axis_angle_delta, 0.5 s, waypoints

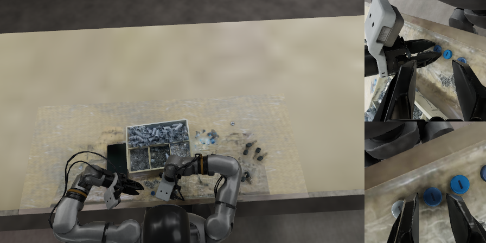R 140 23 12, -44 18 -88, 40 92 -1, 25. L 144 122 104, -31 -80 -51, -40 60 -69, 31. Camera 76 -38 951, 35 -1 -94, -7 -100 -1

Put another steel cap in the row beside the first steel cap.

right position: 1.7 -2.6 4.5; rotation: 0.08 0.01 -1.00 12.8; gripper: 3.1
left gripper: 3.1
